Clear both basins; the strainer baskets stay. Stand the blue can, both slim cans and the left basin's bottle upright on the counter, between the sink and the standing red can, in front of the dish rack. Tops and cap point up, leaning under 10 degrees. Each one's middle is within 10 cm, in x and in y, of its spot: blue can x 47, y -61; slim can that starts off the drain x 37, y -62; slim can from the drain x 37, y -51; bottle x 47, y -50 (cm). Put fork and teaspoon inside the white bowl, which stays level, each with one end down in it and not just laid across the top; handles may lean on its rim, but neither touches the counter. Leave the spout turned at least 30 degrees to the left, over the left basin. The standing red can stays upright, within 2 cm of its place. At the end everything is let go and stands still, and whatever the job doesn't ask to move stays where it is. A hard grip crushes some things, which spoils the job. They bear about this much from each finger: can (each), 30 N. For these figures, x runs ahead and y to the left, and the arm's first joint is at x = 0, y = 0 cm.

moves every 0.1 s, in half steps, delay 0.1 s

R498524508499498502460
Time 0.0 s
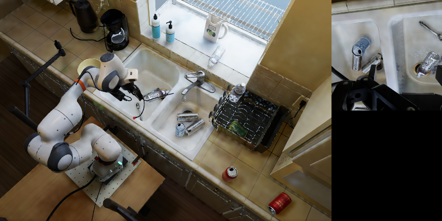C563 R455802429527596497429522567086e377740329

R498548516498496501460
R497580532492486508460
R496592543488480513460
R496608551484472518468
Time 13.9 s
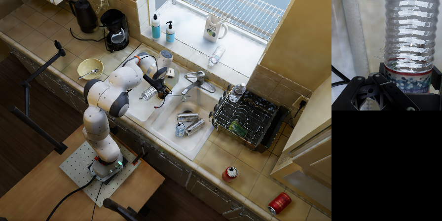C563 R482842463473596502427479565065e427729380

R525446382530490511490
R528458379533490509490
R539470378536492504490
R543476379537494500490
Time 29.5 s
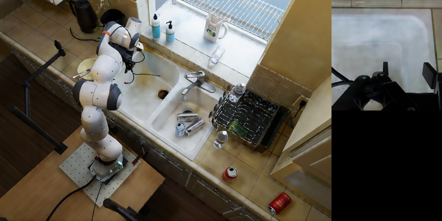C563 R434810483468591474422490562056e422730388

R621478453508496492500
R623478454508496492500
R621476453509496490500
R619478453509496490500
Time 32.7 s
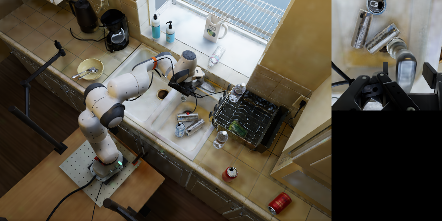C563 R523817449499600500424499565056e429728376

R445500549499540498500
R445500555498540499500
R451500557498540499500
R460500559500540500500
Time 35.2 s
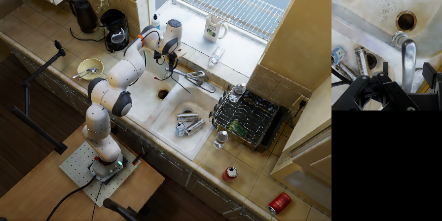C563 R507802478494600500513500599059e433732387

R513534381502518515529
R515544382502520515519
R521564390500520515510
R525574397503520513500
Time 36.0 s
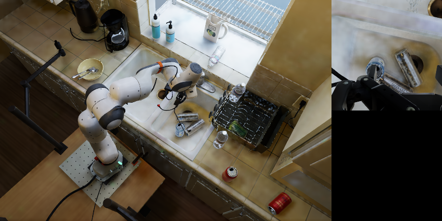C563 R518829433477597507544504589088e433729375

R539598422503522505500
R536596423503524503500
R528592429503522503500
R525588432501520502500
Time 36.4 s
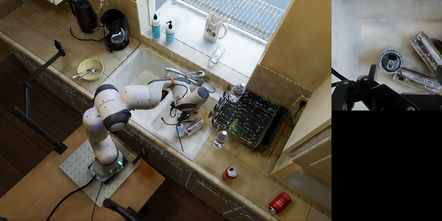C563 R526850416476596512559505580088e440731375

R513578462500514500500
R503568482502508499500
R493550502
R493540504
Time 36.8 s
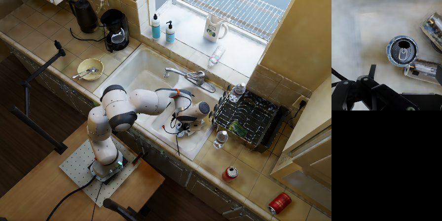C563 R527865410476596515565504576088e446734376

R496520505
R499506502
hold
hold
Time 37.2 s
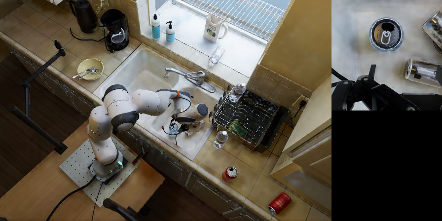C563 R526867410477596515565504576088e447735377

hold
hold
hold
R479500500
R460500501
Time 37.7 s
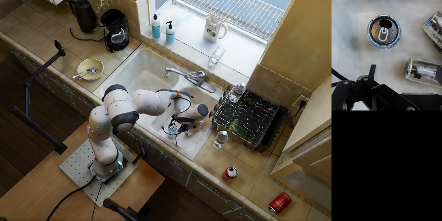C563 R524867410476596515565504576088e444734376

R445504503
R445510505501500496500
R450526507
R459538507503500497500
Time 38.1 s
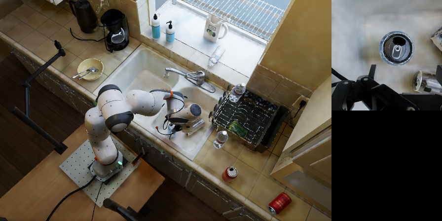C563 R513870411477596516565503576088e441732375

R474548509
R485554510
R490554512
R493548510
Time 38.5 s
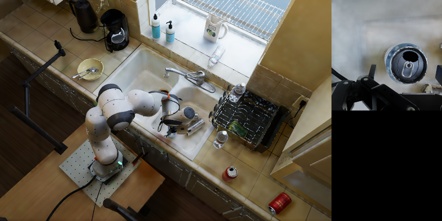C563 R509881413477596516565502576088e443733377

R494534507
R496526505
R498514506500500500477
R501506502500500500477
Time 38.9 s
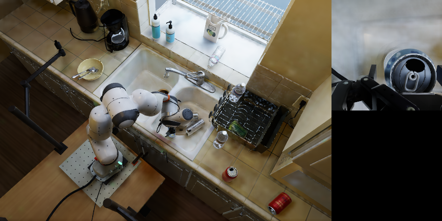C563 R508885414477596516565502576079e446735379

R501500502500500500480
R501500502500500500491
R500502500
hold
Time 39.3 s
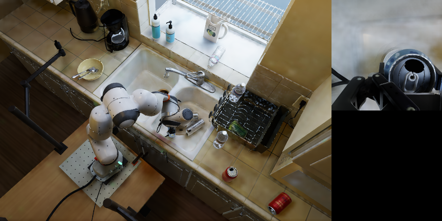C563 R508884414477596517565502576065e444734378

hold
R500476500
R500448500
R507416490499506502500
R512408479499510504500
R519428468501512504500
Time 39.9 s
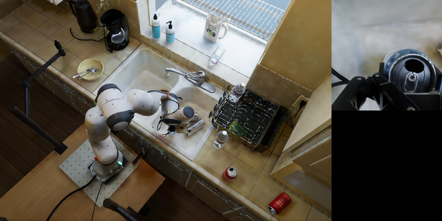C563 R510869412477596519569503572065e439731374

R524442467500516506500
R514472479499510504500
R504490493
R498502501
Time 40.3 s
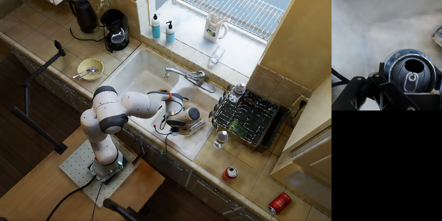C563 R513864409476595520573504568065e436729371

hold
hold
hold
hold
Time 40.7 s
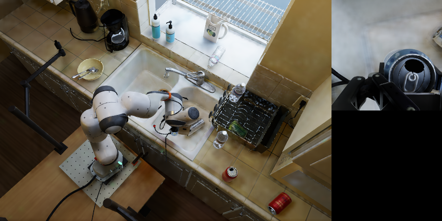C563 R513864408476595520573504568065e436729371

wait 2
R510482488499506502500
R519464476501512504500
R533438457502520507500
R538426446502528509500
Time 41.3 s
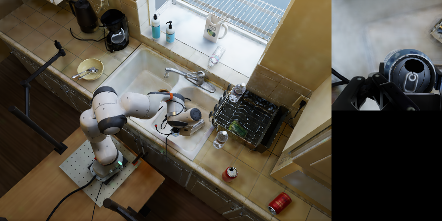C563 R517857403476594522579506561065e435729369

R545414436499532510500
R548408433499534510500
R553408430500536508500
R552412425500538508500
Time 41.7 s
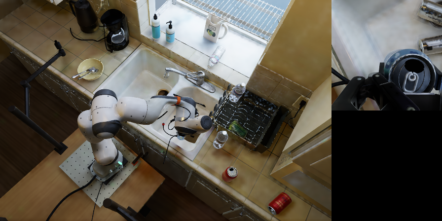C563 R528838388477593528592511538065e434728365

R557424423500540506500
R566432421498540506500
R579452418497540503500
R587462419493538502500
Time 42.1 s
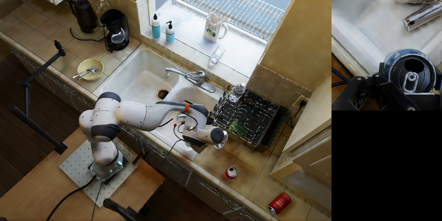C563 R541823370484593533599515507065e438730362

R599478422492538500500
R606488428490538499500
R614498441491538495500
R620502451493538494500
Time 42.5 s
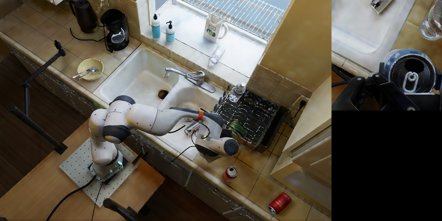C563 R563820354495596529596513476065e452737362

R627502469496538493500
R632504483496540493500
R627510505496538491500
R617514514496536491500
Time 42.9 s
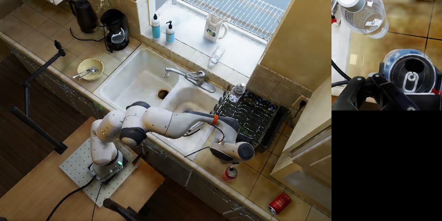C563 R590821349509597524585505448065e467748363

R585524516496528493500
R563532514495520495500
R532540511499510498500
R517542507
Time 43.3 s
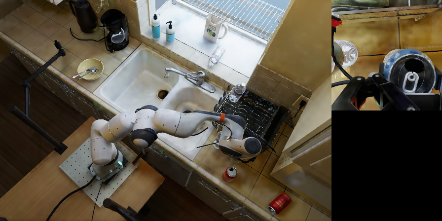C563 R603829352515597519576501435065e476758364

R506536502
R504528501
R501518504
R501516504
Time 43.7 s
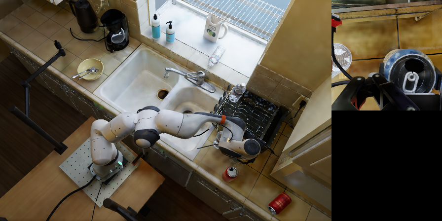C563 R604834351515597519576501435065e477759364

R503510505
R503504505
R503500503
hold
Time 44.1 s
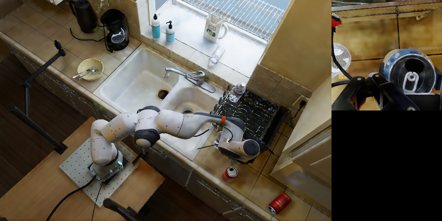C563 R604835352516597520576501435065e477760364

hold
hold
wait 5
R499502502500502500523
R499502502500502500523
